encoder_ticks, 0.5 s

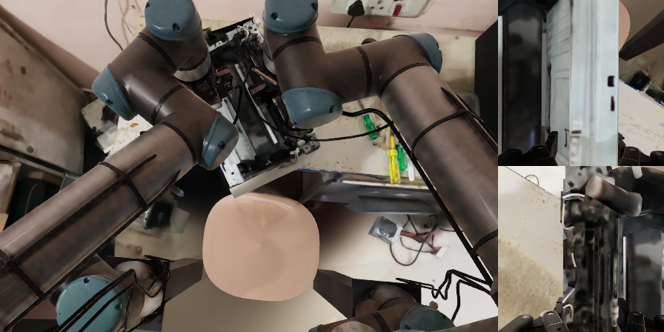R joints 108 -79 103 -114 -91 -11, 465 -10 161, 0 -1 -100, -50 87 -1, 58. L joints 56 -89 117 -117 -91 -64, 446 157 146, -2 -1 -100, -49 87 0, 62. Camera 146 15 893, 21 4 -98, 9 -100 -2
3282,1145,3225,752,1017,1920,58,2685,1033,3375,715,1013,1325,62

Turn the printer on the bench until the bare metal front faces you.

3280,1141,3213,770,1023,1916,18,2685,1028,3368,729,1012,1319,21
